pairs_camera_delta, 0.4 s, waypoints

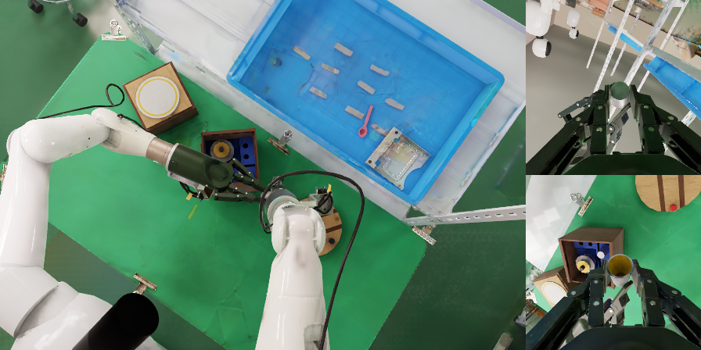R 31 51 1218, -5 -10 99, 5 99 10, 29. L 1 48 1238, 92 39 -5, 36 -78 51, 24. Camera 1539, 0 -16 -99

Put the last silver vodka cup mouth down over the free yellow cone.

R: position x=-2 y=+1 z=+0 rotation rx=-0.1 ry=-0.5 rz=+0.0 grip=+21 | L: position x=+1 y=+0 z=+0 grip=-13
